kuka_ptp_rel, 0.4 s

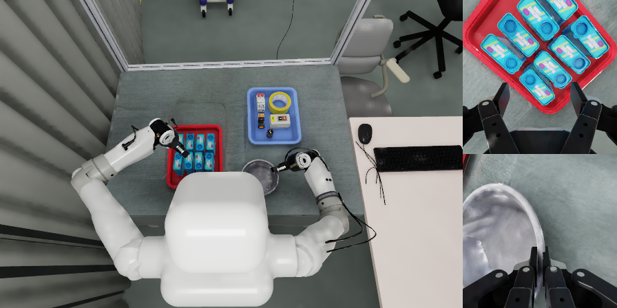R joints -25 -30 30 -66 20 -26 68, 380 -227 47, 6 57 -82, 47 -74 -49, 8. L joints -69 40 -78 -94 -15 5 -75, 427 178 201, 13 -15 -98, -72 -70 1, 74. Camera -16 -39 1252, 36 1 -93, -1 -100 -1

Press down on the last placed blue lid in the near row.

R: PTP_REL {A1 0.03, A2 0.46, A3 0.25, A4 1.23, A5 0.64, A6 -0.78, A7 -0.85}
R: GRIP(0.0)
L: PTP_REL {A1 -0.49, A2 3.25, A3 0.67, A4 -0.24, A5 1.06, A6 -3.21, A7 -0.12}
L: GRIP(88.1)
